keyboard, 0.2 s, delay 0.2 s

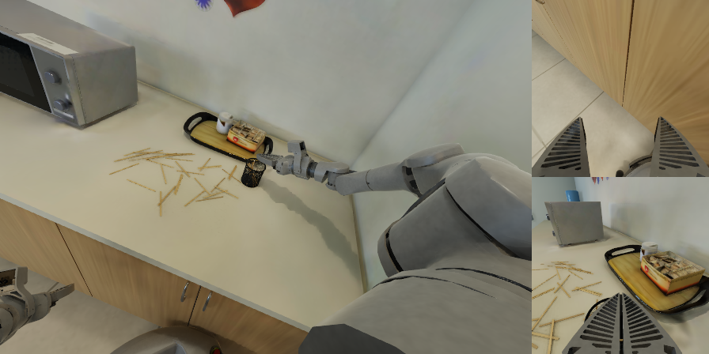R 143 509 739, -69 43 58, 65 0 76, 0. L -392 817 238, -23 85 48, 89 -1 45, 119. Base. Head -33 45. Camera 640, 21 62 76, 95 -32 0

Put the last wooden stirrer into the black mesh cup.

R> r1 s6 k1 q1 l2 z15
